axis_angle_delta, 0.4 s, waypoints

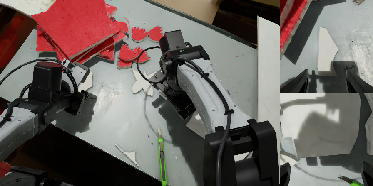R 340 -38 54, 1 2 -100, -56 -83 -3, 98. L 291 234 37, 56 -7 -83, -18 -98 -4, 53. Camera 63 -24 800, 34 10 -94, 28 -96 0

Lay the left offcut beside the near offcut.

right position: 0.7 0.1 0.8; rotation: 0.34 -0.94 -0.06 2.6; gripper: 9.8
left position: 0.9 -0.2 0.7; rotation: -0.19 -0.84 -0.50 3.0; gripper: 5.4
